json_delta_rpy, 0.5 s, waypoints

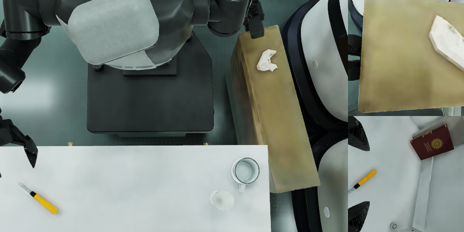R 373 -340 222, 77 22 -60, 27 -96 0, 92. L -170 422 -150, 22 24 -95, 18 -96 -20, 3. Camera 393 103 1426, -15 0 -99, 1 100 0

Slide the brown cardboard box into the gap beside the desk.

{"left": {"position": {"x": 50.8, "y": 18.0, "z": 11.8}, "rotation": {"roll": 1.0, "pitch": -4.2, "yaw": -1.1}, "grip": 0.02}}
